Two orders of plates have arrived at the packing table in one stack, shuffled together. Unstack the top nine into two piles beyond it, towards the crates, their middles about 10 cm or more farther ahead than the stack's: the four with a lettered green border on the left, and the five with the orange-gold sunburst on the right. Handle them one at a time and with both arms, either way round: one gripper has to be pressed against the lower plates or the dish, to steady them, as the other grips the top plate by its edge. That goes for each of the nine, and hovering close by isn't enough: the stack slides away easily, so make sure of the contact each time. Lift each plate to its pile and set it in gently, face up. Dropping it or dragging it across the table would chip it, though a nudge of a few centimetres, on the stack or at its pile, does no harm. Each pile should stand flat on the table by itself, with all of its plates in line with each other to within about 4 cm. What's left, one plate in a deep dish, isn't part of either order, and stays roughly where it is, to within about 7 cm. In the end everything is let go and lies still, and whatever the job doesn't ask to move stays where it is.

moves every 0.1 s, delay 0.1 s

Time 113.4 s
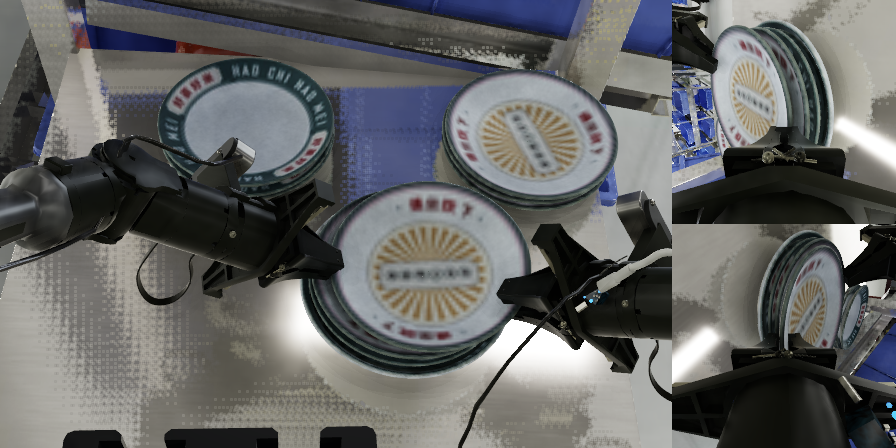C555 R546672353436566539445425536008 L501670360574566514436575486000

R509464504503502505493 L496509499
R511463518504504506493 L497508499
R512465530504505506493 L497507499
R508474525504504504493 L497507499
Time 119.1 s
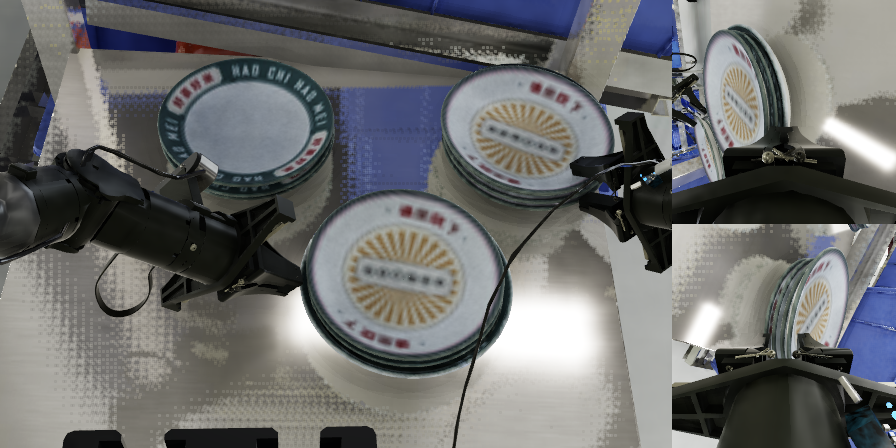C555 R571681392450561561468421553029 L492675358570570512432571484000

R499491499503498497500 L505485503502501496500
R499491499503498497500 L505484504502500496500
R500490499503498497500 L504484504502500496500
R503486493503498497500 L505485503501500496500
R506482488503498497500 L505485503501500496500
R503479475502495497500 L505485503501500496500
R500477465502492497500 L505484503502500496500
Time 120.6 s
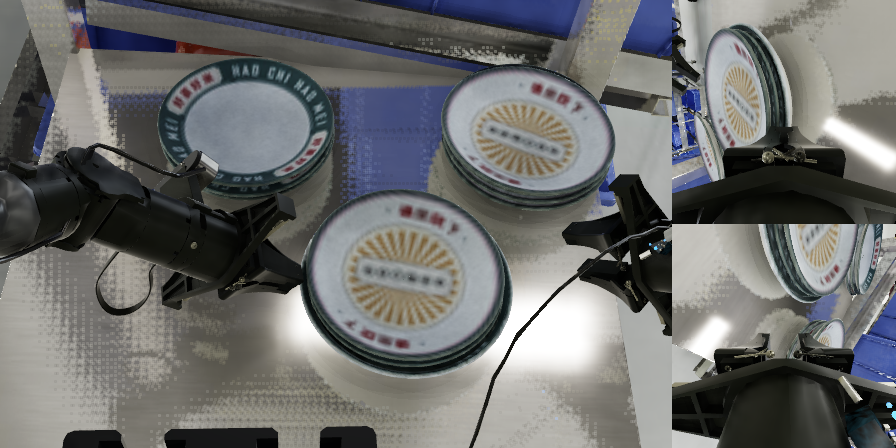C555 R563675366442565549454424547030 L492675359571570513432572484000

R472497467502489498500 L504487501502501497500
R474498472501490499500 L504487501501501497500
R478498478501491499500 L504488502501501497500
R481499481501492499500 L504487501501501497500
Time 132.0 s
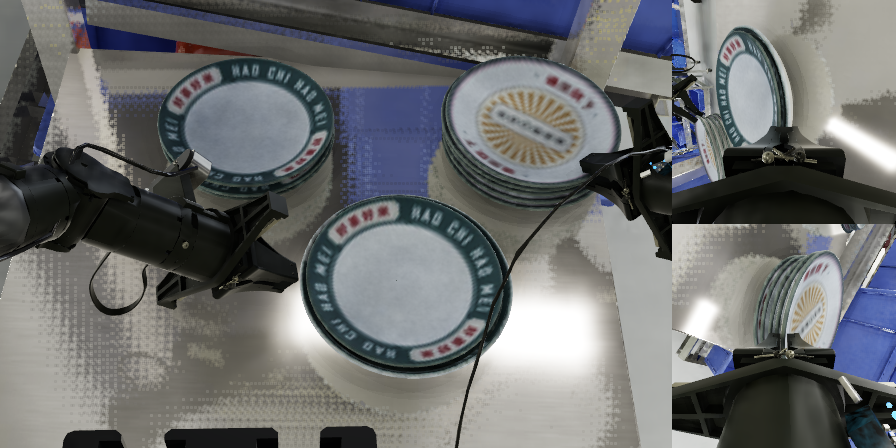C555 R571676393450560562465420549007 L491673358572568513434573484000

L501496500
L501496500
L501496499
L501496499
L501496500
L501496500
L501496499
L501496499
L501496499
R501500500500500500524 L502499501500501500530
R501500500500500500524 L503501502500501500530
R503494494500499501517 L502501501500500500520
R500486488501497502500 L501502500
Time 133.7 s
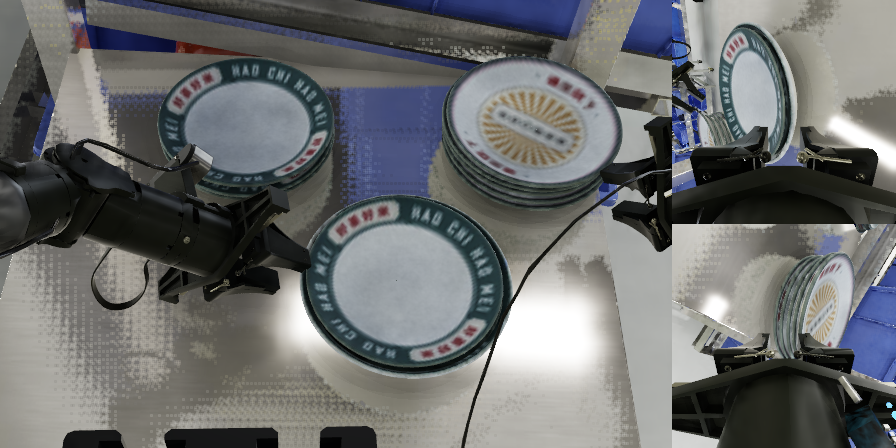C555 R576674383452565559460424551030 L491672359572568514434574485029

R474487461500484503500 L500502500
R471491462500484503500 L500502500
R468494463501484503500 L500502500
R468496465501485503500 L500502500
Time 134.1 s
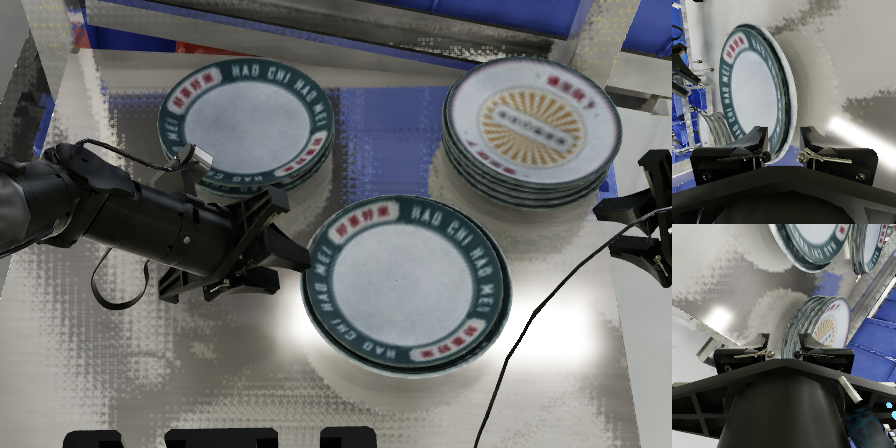C555 R570673371446567550452426547030 L491672359572568514434574485029

R465498466501485503500 L500502500
R463500468501485504500
R463501470501486505500
R465500474501487505500
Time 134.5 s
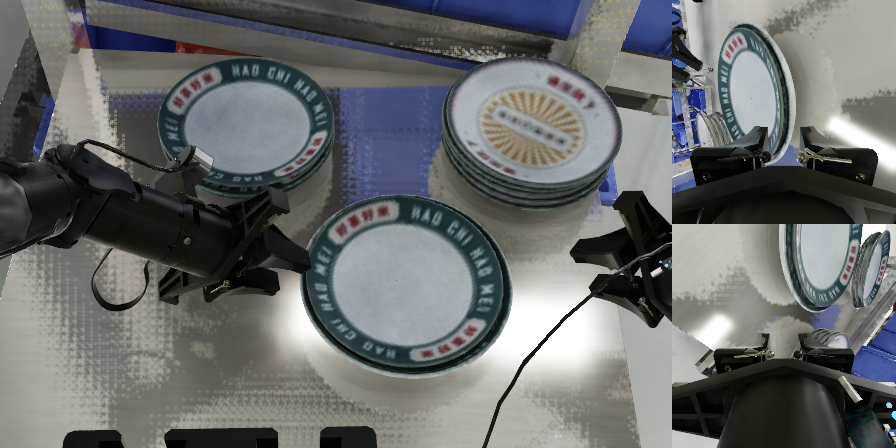C555 R563675361442568544446427542030 L491673359572568513434573485029

R468499478500488505500
R471498483500490505500
R474498485500491505500
R477498487500492505500
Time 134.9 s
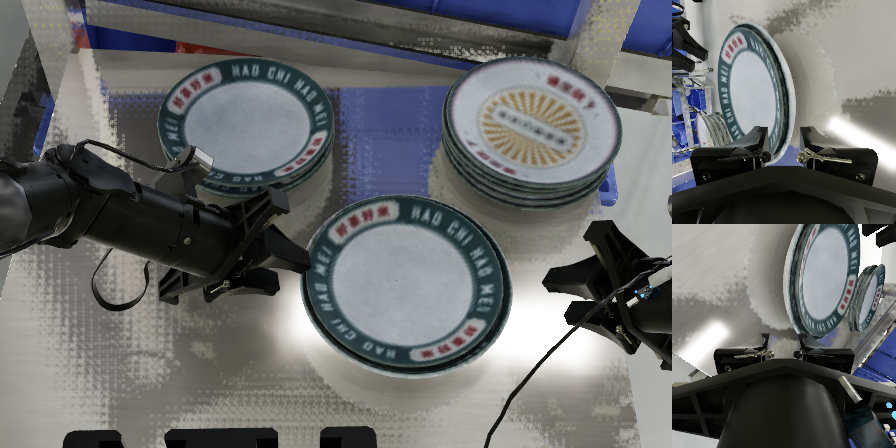C555 R557675355439568540443427538030 L491673359572568513434573485029

R481498491500493505500
R482498493500494505500
R482498495500495505500
R481497495500495505500
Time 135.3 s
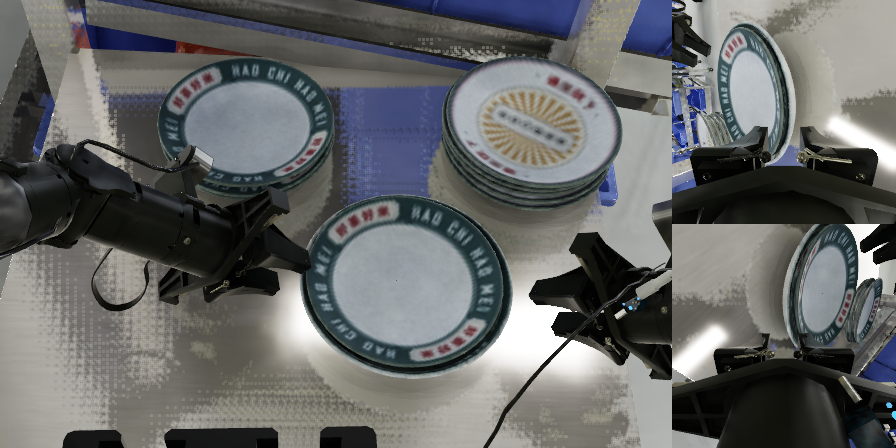C555 R554676353438569537442427536030 L491673359572568513434573485029

R481497496500495505500
R482496497500496506500
R485496498500496506500
R487496499500497506500
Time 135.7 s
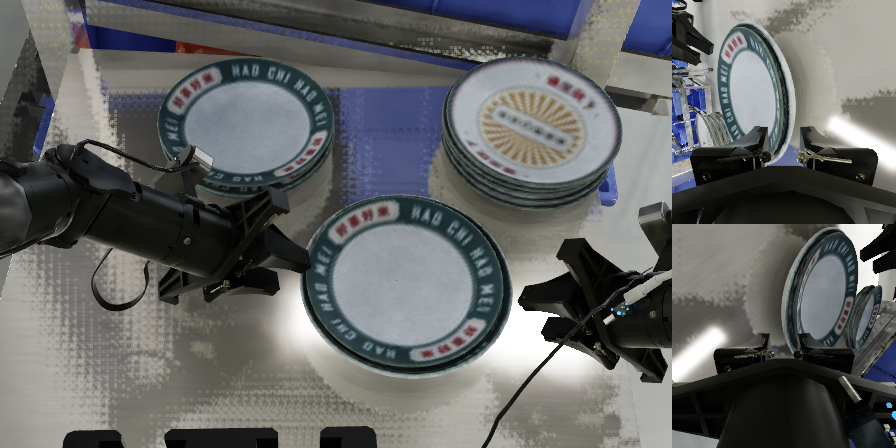C555 R552676352437569536441427535030 L491673359572568513434573485029

R488496499500497505500
R489496499500497505500
R489496498500497506500
R489495498500497506500
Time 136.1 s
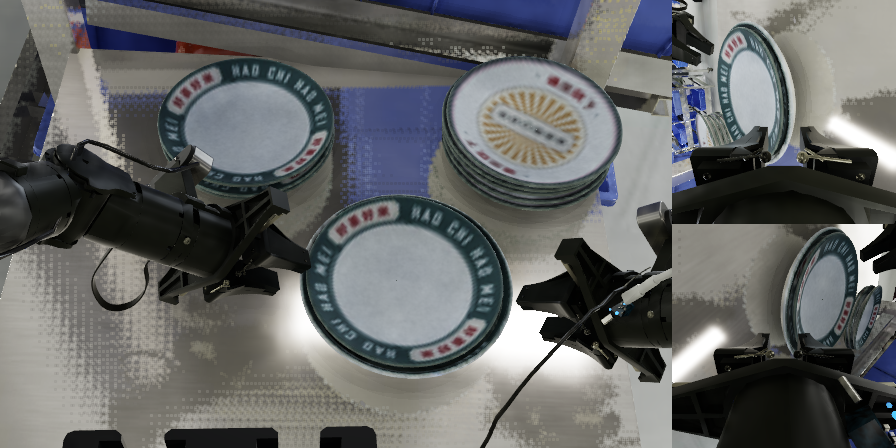C555 R552677352437569537441428535030 L491673359572568513434573485029

R488495498500497506500
R488495498500496506500
R488495498500497506500
R488495499500497506500
R488495499500497506500
R489495499500497506500
R489495499500497506500
R489496498500497506500
R489496498499496506500
R489495498499496506500
R488495499499497506500
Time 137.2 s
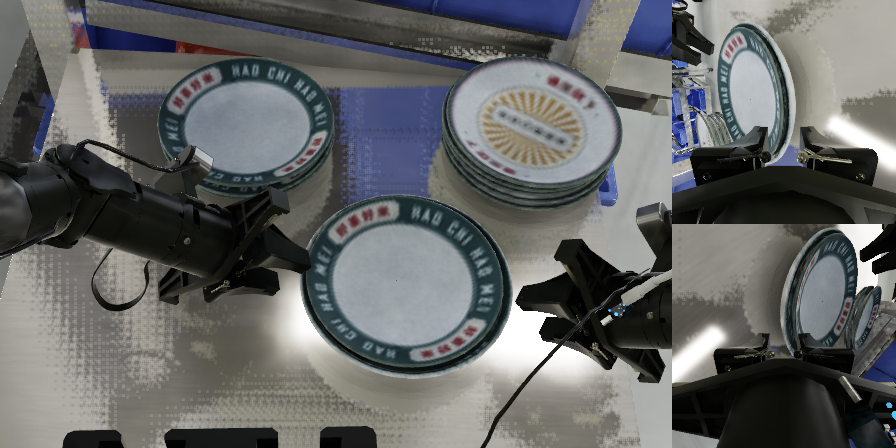C555 R552677352437569537441427535030 L491673359572568513434573485029

R488495499499497506500
R489495498499497506500
R489495499499497506500
R489495499500497506500
R489495499499497506500
R489495498499496506500
R489495498499497506500
R489495499500497506500
R489495499499496506500
R488495498499496506500
R488495498500496506500
R489495499500497506500
R489495499500497506500
R488495498499496506500
R488495498499496506500
R488495499499497506500
R489495499499497506500
R489495499499497506500
R489495499499497506500
R489495499499497506500
R489495499499497506500
R489495499500497506500
R490496499500497505500
R493497499500497504500
R494498499500498503500
R495498499500498503500
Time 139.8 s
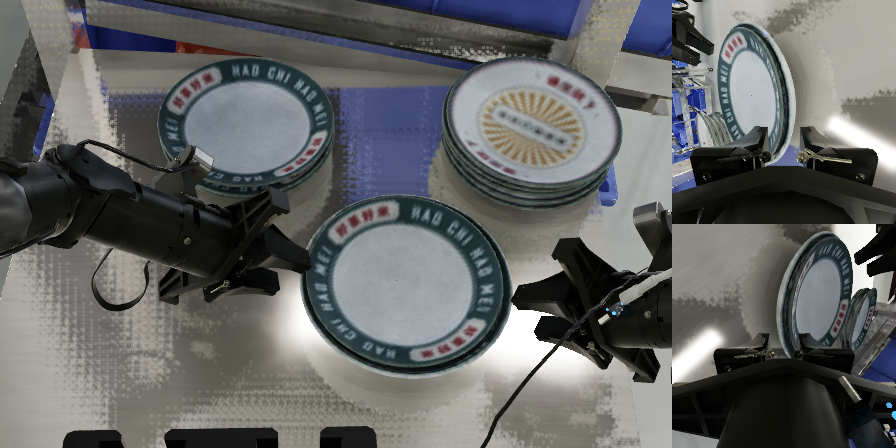C555 R551676352436567536442426535030 L491673359572568513434573485029

R495498500500498503500
R495498499500498503500
R495498499500498503500
R495498500500498503500
R494498499500498503500
R495498499500498503500
R495498499500498503500
R495498499500498503500
R492498500500498503470 L501501500
R490499502500498503470 L502502500
R488500503500498502485 L503503501
R488502504 L504503501
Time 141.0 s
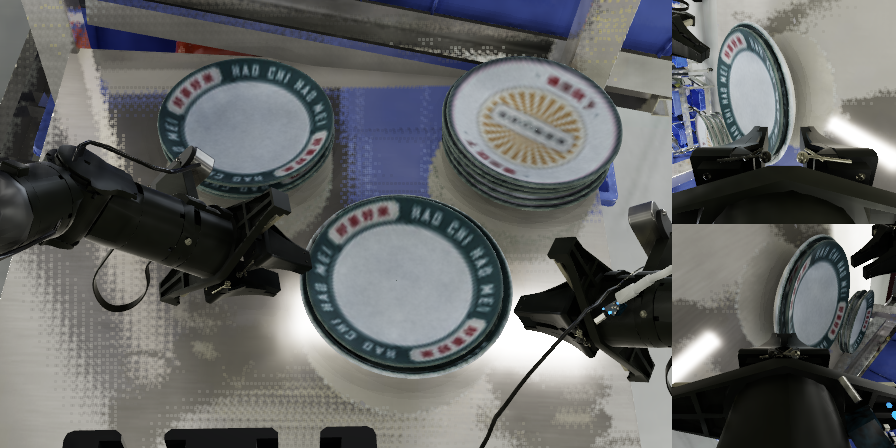C555 R548676352434566535443425534000 L491673359572568513434573484030

R490503506 L504503501
R491503507 L504502502
R491503506 L503501502
R491502506 L502499502
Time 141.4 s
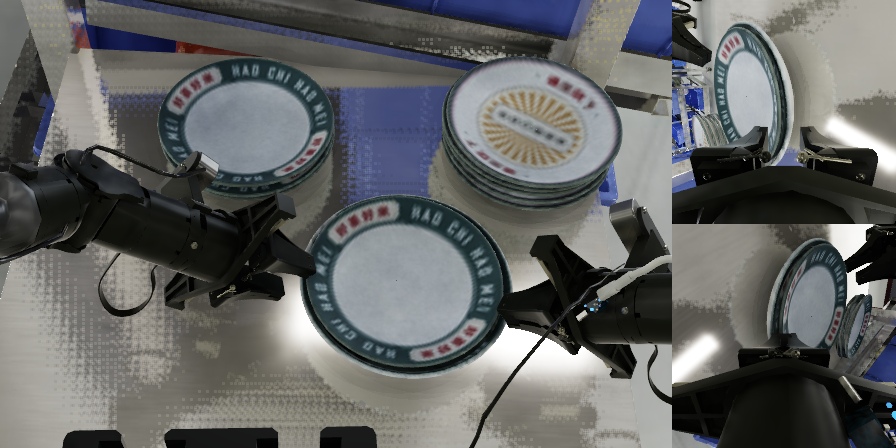C555 R545677353433566534443425533000 L492675359572568513434573483030

R491503505 L502498502
R491505504 L501498502
R491506503 L501498501
R491506502 L501498501
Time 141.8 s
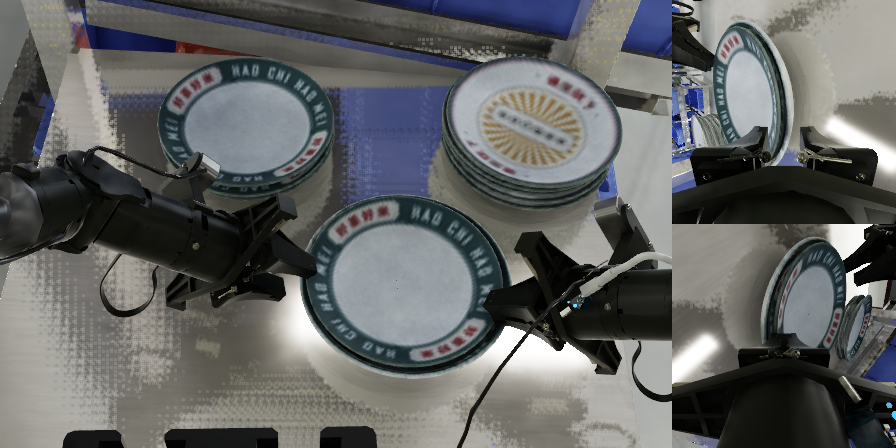C555 R542678355434566535443425533000 L492675359572568513434573483030

R490507501 L501498501
R490507500 L501498501
R493507499 L501498501
R496508497 L501498501
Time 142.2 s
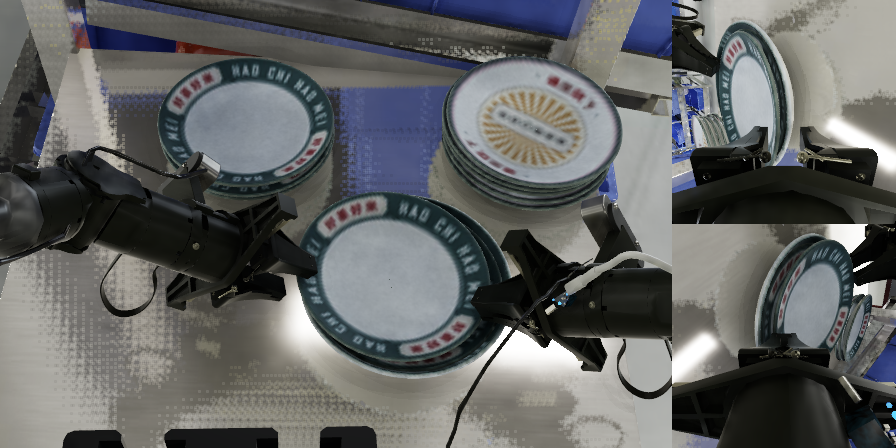C555 R540679356434566536444424533000 L493675359572568513434573484030

R497510496 L501498501
R498511496
R498511496
R498508496
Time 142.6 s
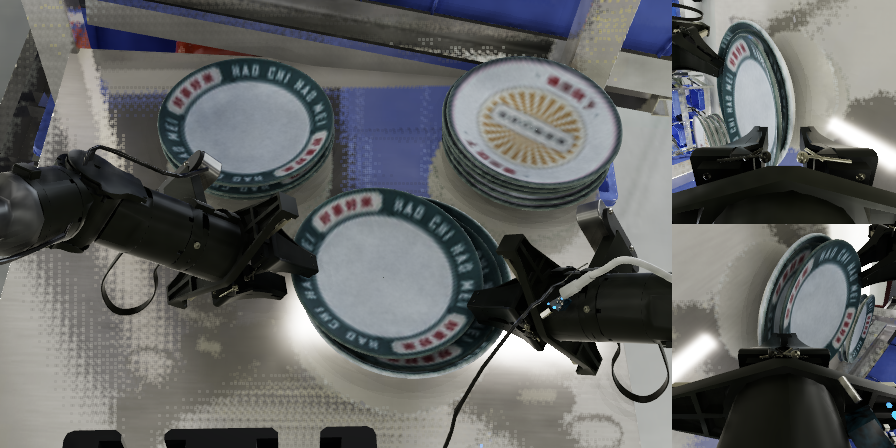C555 R540681356434565536444424533000 L493675359572568513434573484030

R499507496
R499506495
R499506495
R499506495
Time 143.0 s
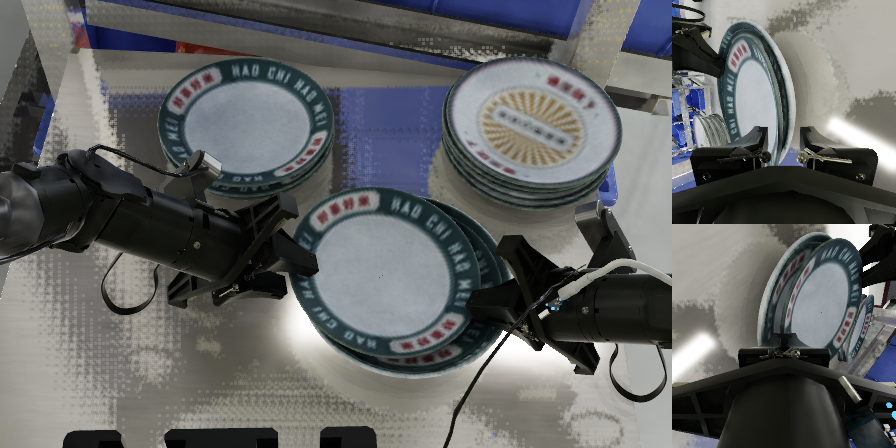C555 R539681356433565537444424533000 L493675359572568513434573484030

R499506495
R499506495
R499506495
R500506495
R500505496
R500505496
R500505496 L500500500500500499470
R500505496 L499500500500500500470
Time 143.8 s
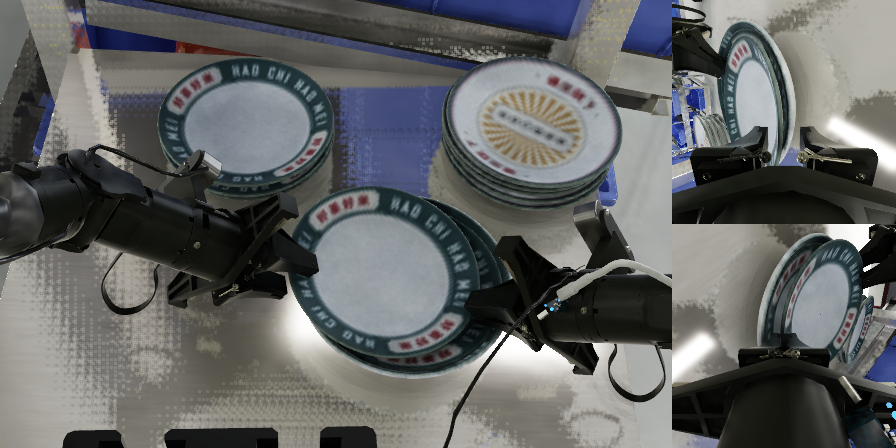C555 R539681356433565536444424532000 L493675359572568513434573485015

R501505496 L499500500500500500485
R501505496 L498502500498499500494
R501504496 L498504500497498500494
R501505496 L498504500497498500494
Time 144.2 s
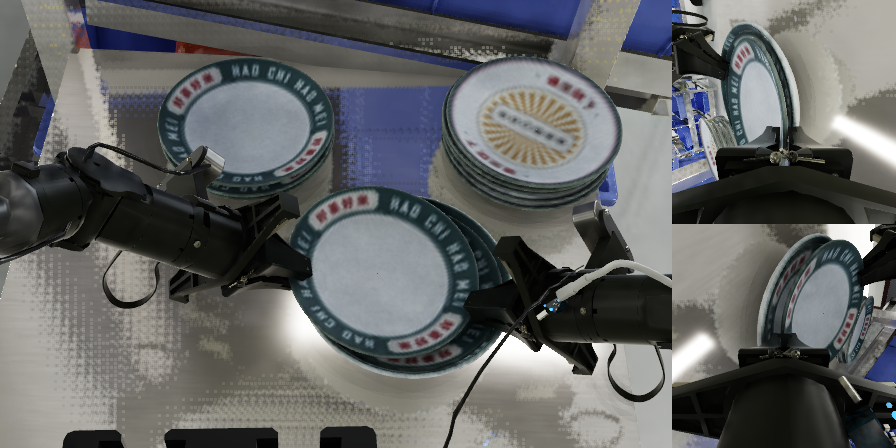C555 R539681356433565536444424532000 L493674359573567514434574489006

R501505496 L498504500497498500494
R501505496 L498504500497498500494
R501504496 L495494500497498499494
R501504496 L492484499497498497494
R501505496 L490473502497498496494
R501505496 L487464506500498495494
R501504496 L485459516502496494494
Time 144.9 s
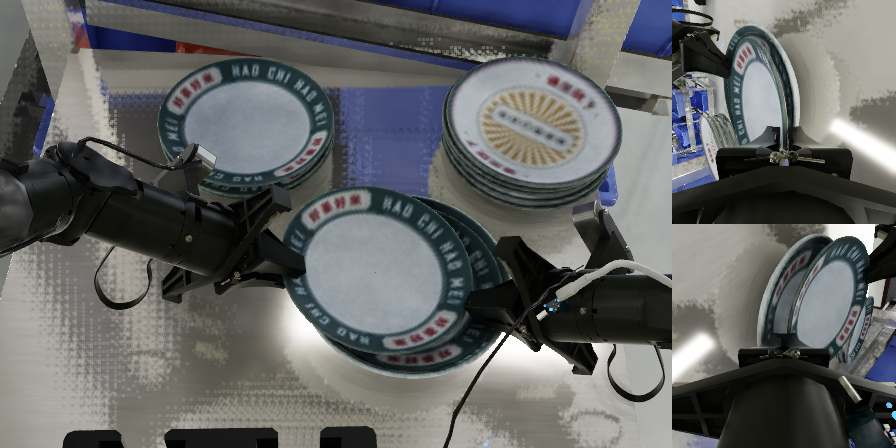C555 R539681356433565536444424532000 L490671360573567513435574484006

R501504496 L485456525503495493494
R501504496 L491463521503496494494
R501504496 L488471523503495495494
R501504496 L483477527502493496494
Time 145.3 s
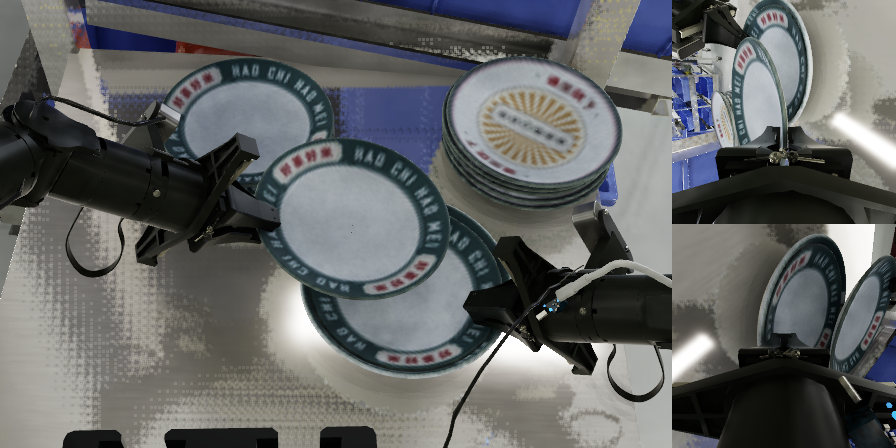C555 R539681356433565536444424532000 L485663368574564519439577480006

R501504496 L482479528502493496494
R501499497 L479484532502492497494
R501493497 L477487533502491497494
R500489497 L476489533502491497494
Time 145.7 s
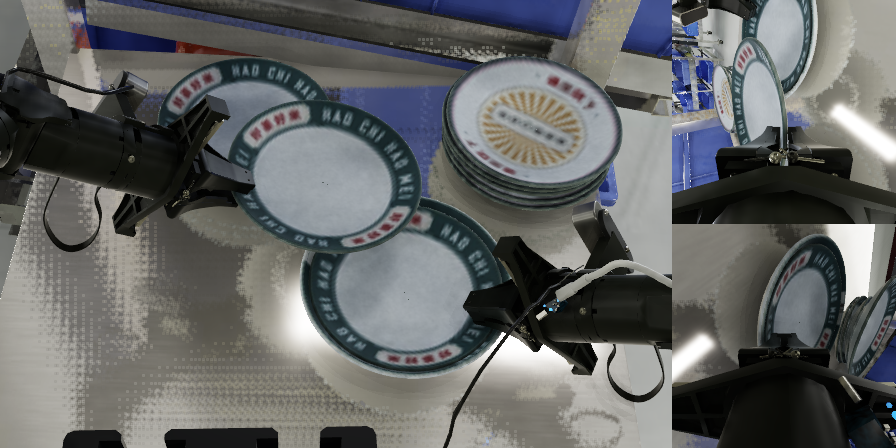C555 R539681356433565536444424534000 L478662377573564526442577474006

R500482499 L475489534503490498494
R500476501 L475489535503490498494
R500472505 L477489533503491498494
R504469503503499501500 L476493534503490499495
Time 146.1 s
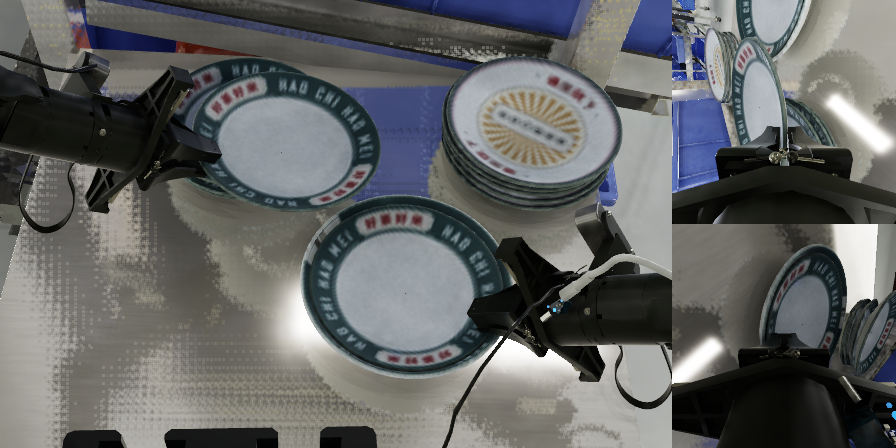C555 R540678353435568533442427536000 L469664387570564532445577467006

R509468500504499502500 L476497534504490499494
R508473500503500502500 L482495527504492499494
R513476499503500502500 L488496520504495499494
R517478498503500502500 L494495515505496498494
